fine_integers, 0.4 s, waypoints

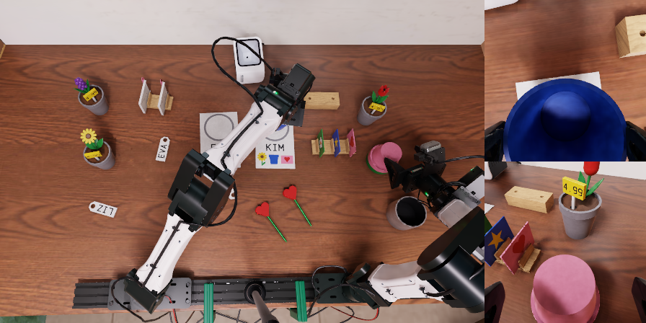R 325 -402 110, 85 31 -43, 34 -94 -1, 91. L 466 -83 99, 42 -12 -90, -18 -98 4, 82. Camera 32 51 926, 33 -3 -94, -2 -100 3
32541,-40232,10963,-24664,-4212,-15616,9091,46622,-8288,9859,29737,-2581,6694,8247

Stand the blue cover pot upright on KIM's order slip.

32544,-40236,10969,-24663,-4216,-15611,9162,45882,-7961,7347,30289,-2685,6564,4143
